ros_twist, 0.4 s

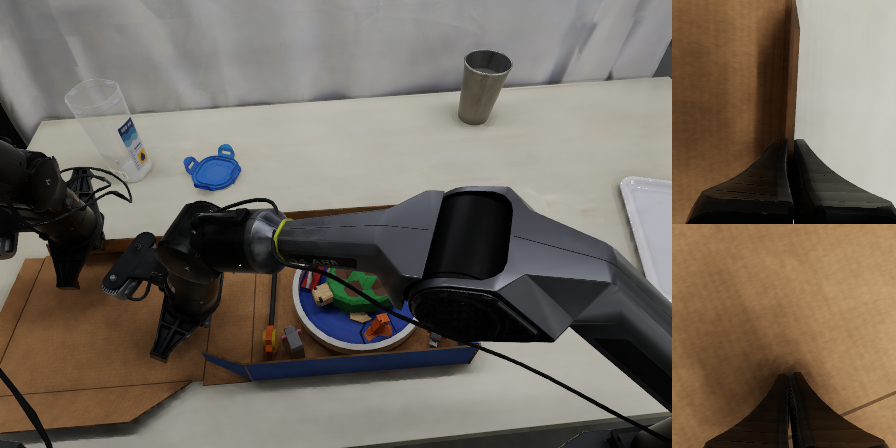R 236 222 16, 14 31 -94, 92 -39 1, 0. L 350 368 51, 33 14 -93, 94 -1 34, 2. Camera -49 37 548, 63 -4 -78, -9 -100 -2

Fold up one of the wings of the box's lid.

right_twist: {linear: {x: 0.000, y: -0.001, z: 0.000}, angular: {x: 0.00, y: 0.00, z: 0.00}}
right_gripper: {position: 0.000}
left_twist: {linear: {x: 0.011, y: -0.004, z: 0.010}, angular: {x: 0.00, y: 0.10, z: -0.02}}
left_gripper: {position: 0.023}
